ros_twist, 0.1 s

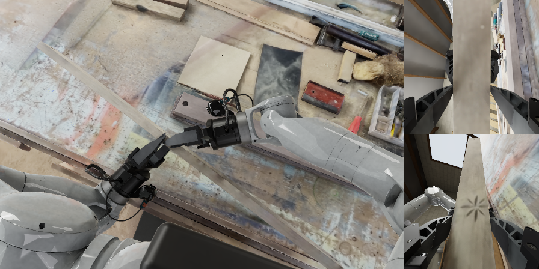R 252 157 168, -46 86 -21, 27 -9 -96, 66. L 259 182 167, 85 -45 29, 28 -9 -96, 66. Camera 86 27 835, 30 11 -95, 34 -94 0

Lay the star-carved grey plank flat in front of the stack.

right_twist: {linear: {x: 0.000, y: 0.000, z: 0.000}, angular: {x: 0.00, y: 0.00, z: 0.00}}
right_gripper: {position: 0.047}
left_twist: {linear: {x: 0.000, y: 0.000, z: 0.000}, angular: {x: 0.00, y: 0.00, z: 0.00}}
left_gripper: {position: 0.051}
